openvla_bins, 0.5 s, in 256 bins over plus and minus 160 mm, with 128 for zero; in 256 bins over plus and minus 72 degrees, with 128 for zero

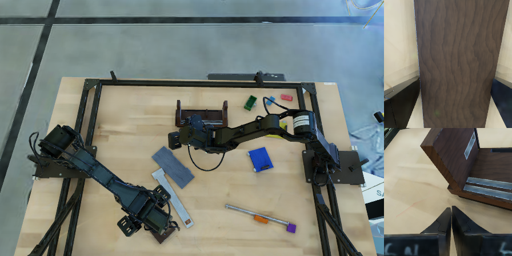R -40 15 1074, -54 -25 80, 84 -19 51, 0. L -155 301 970, 2 42 91, -73 63 -28, 70. Camera 1023, 0 -42 -91

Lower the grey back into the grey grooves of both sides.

128 128 128 128 128 128 0 128 128 128 128 129 129 186
